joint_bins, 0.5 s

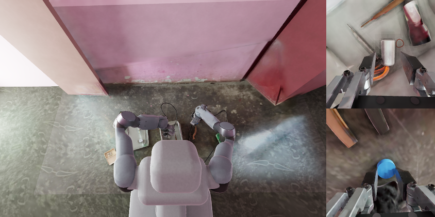R joints -9 65 -66 40 -36 26 -37, 542 -253 16, 11 5 -99, 54 84 10, 28. L joints -7 -75 97 -71 -31 20 33, 386 3 65, -8 -18 -98, -91 41 -1, 40. Camera -27 28 1550, 42 1 -91, -1 -100 -2

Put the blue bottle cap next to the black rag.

129 127 128 130 129 128 127 105 136 124 128 138 130 124 126 101
